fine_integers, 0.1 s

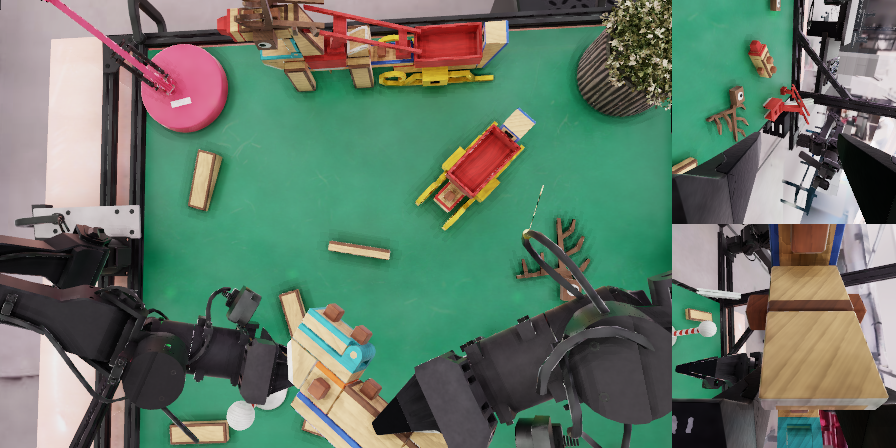R -124 -10 394, -46 86 -23, 8 29 95, 31. L -131 96 200, -18 -91 -38, -1 -39 92, 48. Camera 13 -20 822, 5 13 -99, 0 -99 -13
-12381,-1029,39421,3116,-21522,-16178,3092,-13097,9612,20010,19633,-1307,-1763,4841

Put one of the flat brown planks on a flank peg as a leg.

-11203,-3289,38699,3187,-21539,-16187,1674,-12867,9527,15125,22668,-694,-2373,4904
